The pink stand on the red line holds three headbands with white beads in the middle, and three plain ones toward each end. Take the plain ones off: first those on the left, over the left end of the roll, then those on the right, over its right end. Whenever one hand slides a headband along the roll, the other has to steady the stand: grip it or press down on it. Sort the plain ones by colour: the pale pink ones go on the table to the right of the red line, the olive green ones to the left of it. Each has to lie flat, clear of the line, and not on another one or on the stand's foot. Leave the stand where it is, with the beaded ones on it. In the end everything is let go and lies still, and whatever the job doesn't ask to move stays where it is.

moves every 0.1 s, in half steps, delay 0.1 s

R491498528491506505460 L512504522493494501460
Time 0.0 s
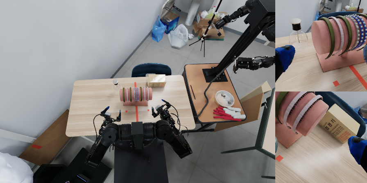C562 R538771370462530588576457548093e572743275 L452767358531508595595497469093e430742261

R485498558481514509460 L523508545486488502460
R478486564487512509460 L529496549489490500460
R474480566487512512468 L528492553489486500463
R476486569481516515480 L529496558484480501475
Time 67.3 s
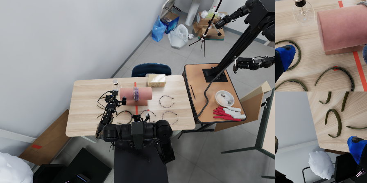C562 R487786341424536554530593479092e547752266 L459760381511565575599500485092e433761305

hold
hold
hold
hold
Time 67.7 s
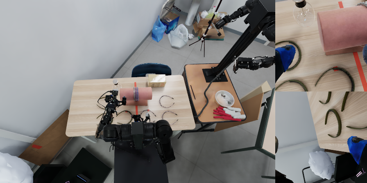C562 R487786341424536554530593479092e547752266 L459760381511565575599500485092e433761305

hold
hold
hold
hold
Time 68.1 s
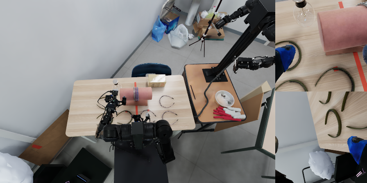C562 R487786341424536554530593479092e547752266 L459760381511565575599500486092e433761305

hold
hold
hold
hold
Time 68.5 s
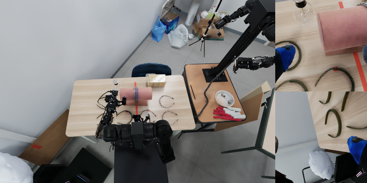C562 R487786341424536554530593479092e547752266 L459760381511565575599500486092e433761305

done
